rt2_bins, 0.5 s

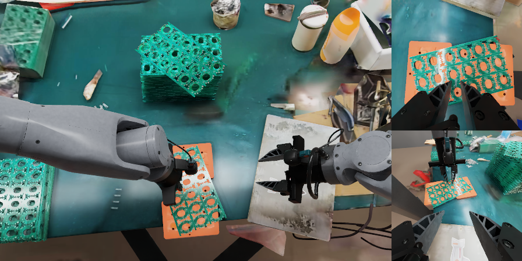R 335 -162 125, 5 73 -68, 100 -7 0, 50. L 309 30 33, 4 -25 -97, -98 -20 1, 17. Camera 101 -39 858, 40 5 -92, 12 -99 0

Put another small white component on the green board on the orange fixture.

0 128 128 128 128 128 128 101 120 173 143 129 128 130 203
